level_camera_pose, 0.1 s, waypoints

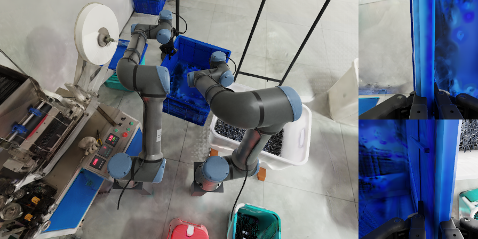R 224 994 652, 4 97 -22, 92 -12 -38, 13. L -55 976 999, 4 100 -4, 93 -5 -37, 7. Camera 1778, 2 89 46, 100 -2 0
R556748413504597478592488462013 L486744500504600496593495463007

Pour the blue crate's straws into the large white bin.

R553749413504597478592488462000 L483747499503600494593495462000
